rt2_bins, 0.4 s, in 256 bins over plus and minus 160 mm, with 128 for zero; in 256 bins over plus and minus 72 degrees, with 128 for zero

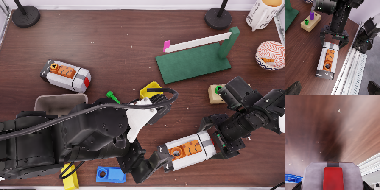R 155 -189 68, -19 44 -88, -93 -35 3, 75. L 120 -29 260, 19 -77 -61, -86 -43 28, 94. Camera 3 0 723, 43 0 -90, 0 -100 0

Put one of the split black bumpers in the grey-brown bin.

0 124 119 110 126 131 128 164 113 125 42 137 120 122 1
